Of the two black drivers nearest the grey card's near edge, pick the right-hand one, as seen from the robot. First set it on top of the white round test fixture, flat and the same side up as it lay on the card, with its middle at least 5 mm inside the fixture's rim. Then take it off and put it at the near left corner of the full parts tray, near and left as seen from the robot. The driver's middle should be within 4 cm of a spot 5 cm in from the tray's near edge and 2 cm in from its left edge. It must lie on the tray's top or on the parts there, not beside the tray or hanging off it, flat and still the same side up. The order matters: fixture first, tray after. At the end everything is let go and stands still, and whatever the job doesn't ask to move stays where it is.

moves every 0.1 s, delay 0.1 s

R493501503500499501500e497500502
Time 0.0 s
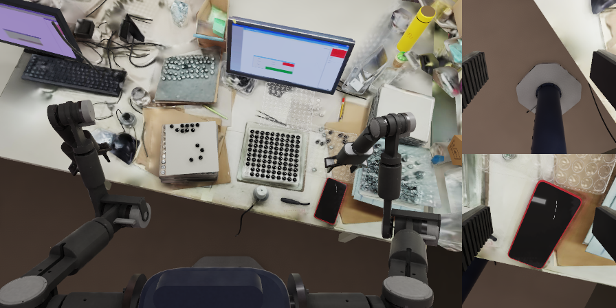C568 R593804353496600498600504501075e619771298 L386792350499600493575506566075e408767308

R473504510500496503500e488499507 L499499501
R447506519501492506500e476496514 L499499501
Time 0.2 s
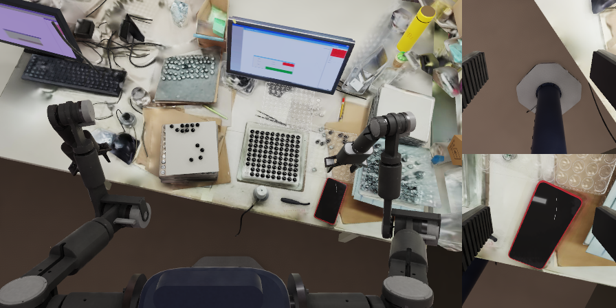C568 R591805354495600497600505502075e618771299 L386792350499600493575506566075e408767308

R420507525501488508500e464493521
R398507526501485508500e453487526
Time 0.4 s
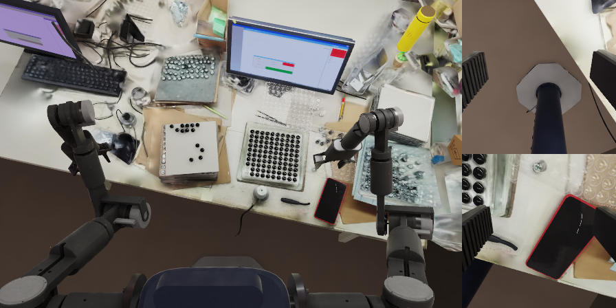C568 R579807358490600498599510509075e613770302 L386792350499600493575506566075e408767308

R381505523502482508500e446481529
R372503516503481507500e441475529
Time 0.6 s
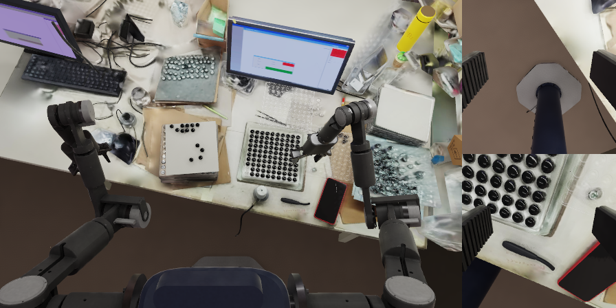C568 R557809364484599497597516519075e603767307 L386792350499600493575506566075e408767308

R370502508504481504500e438469527
R375501500505481501500e436464524
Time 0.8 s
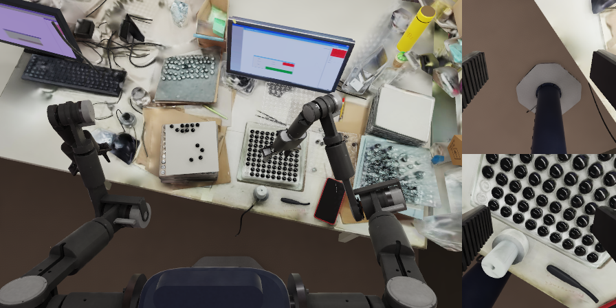C568 R524811368480598497591520535075e588761314 L386792350499600493575506566075e408767308

R386501495507482499500e438460519
R402502494509484497500e442460513
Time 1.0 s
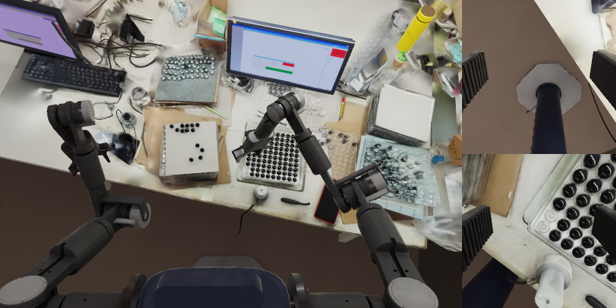C568 R506812368480598498588519544075e579755317 L386792350499600493575506566075e408767308

R420503496511487495500e447461508
R437502500512489495500e454464504
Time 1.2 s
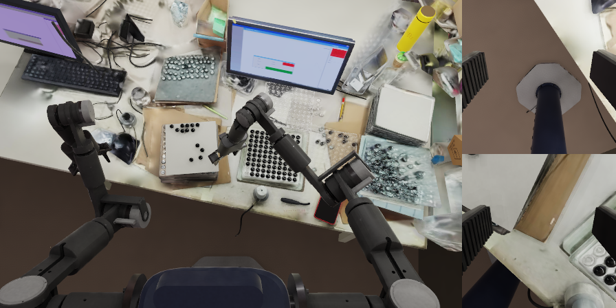C568 R488813367482598503583514554075e568747320 L386792350499600493575506566075e408767308

R453500503511491495500e463469501
R469499504509494496500e472476499
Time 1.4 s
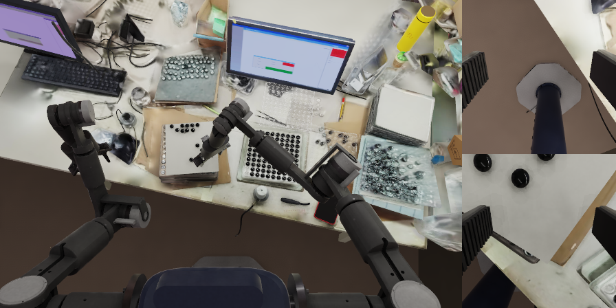C568 R476814368484598509580507560075e560741320 L386792350499600493575506566075e408767308

R482498503506496497500e483485499
R492498501503498499500e492493499
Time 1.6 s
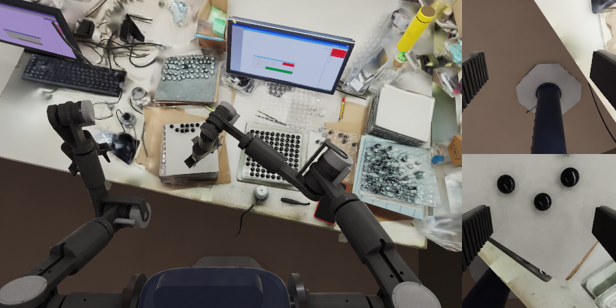C568 R471814369486598514578502563075e555737320 L386792350499600493575506566075e408767308

R496498499
R499500499
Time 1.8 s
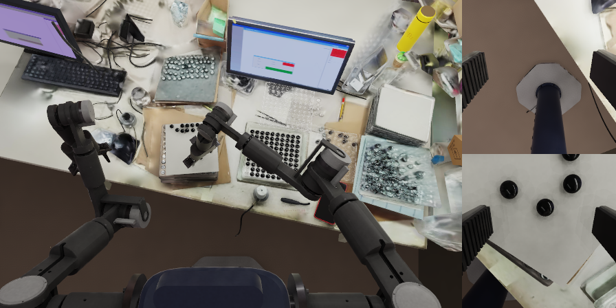C568 R470814369486598515577501563075e554736320 L386792350499600493575506566075e408767308

hold
hold
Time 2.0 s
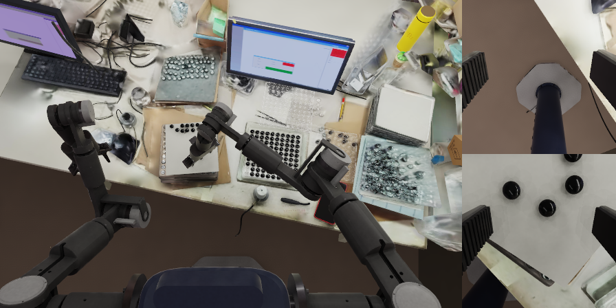C568 R469814369486598515577501564075e554736320 L386792350499600493575506566075e408767308

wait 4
R500500501500500499474
R501501502500500500474
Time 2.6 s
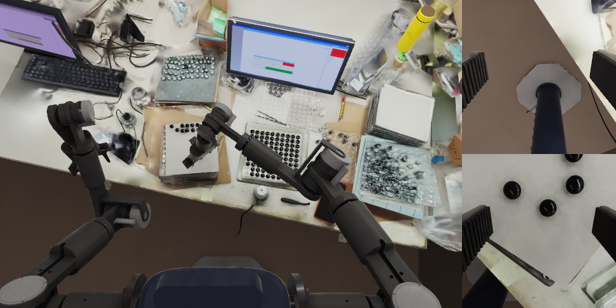C568 R469814369487598515577501564068e554735320 L386792350499600493575506566075e408767308

R500501502500500500482
hold
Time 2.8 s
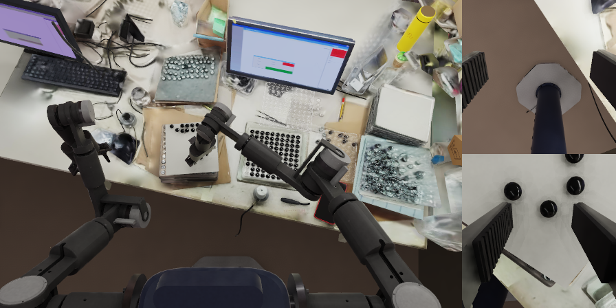C568 R469814369486598515577501564046e553735320 L386792350499600493575506566075e408767308

R500501501500500500491
R501502501500500500489
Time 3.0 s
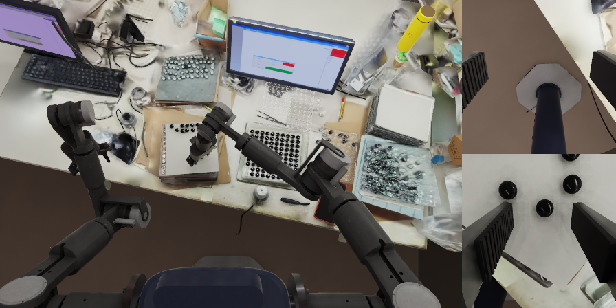C568 R470814369487598515577501563046e554735320 L386792350499600493575506566075e408767308

R501501501500500500492
R501501501500500500495
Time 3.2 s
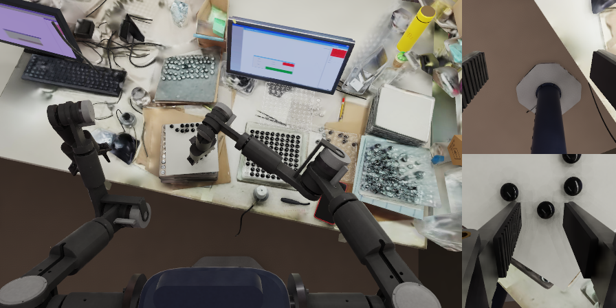C568 R470814369487598515577501563034e554735320 L386792350499600493575506566075e408767308

R501502501500500500495
R501502501500500500495
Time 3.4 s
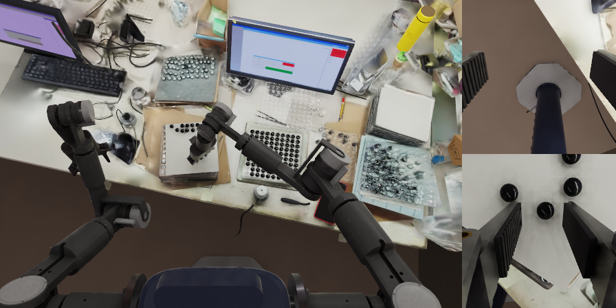C568 R469814369486598515577501563030e554735320 L386792350499600493575506566075e408767308

R501503501
R501503501
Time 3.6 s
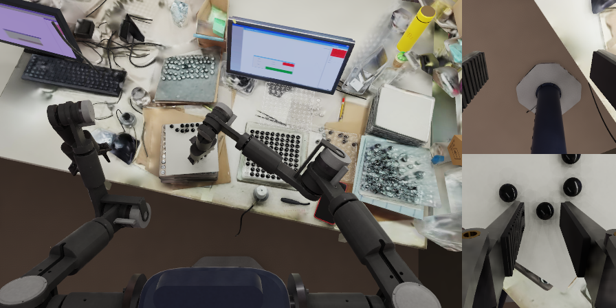C568 R469815370486598515577501563029e554736320 L386792350499600493575506566075e408767308

R501503500
R500503500
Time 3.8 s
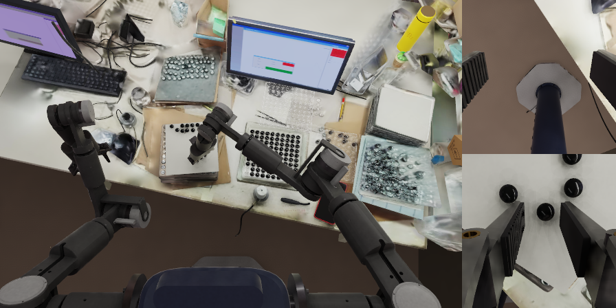C568 R469815370486598515577501563029e554736320 L386792350499600493575506566075e408767308

R500503500
R501502500
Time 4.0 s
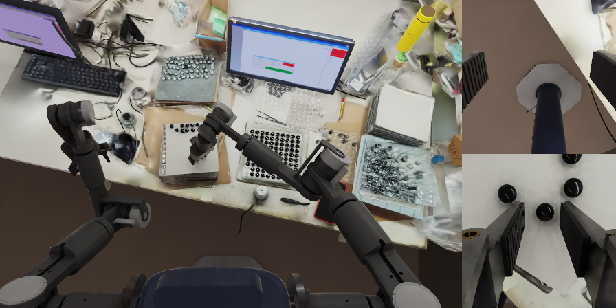C568 R469816370486598515577501563029e554736320 L386792350499600493575506566075e408767308

R501502500
R500503501
